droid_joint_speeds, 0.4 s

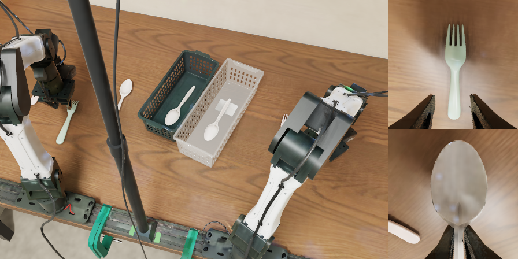R joints -24 108 72 -56 0 15, 297 -387 52, -3 1 -100, -64 -77 1, 11. L joints 19 97 61 -54 0 13, 268 347 64, 1 1 -100, 13 -99 0, 37. Camera -278 -197 977, 52 14 -84, 26 -97 0

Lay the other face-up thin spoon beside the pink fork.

[0.06, 0.29, 0.36, -0.08, 0.01, -0.60, 1.00, -0.01, 0.09, -0.10, 0.18, 0.00, -0.01, 0.59]
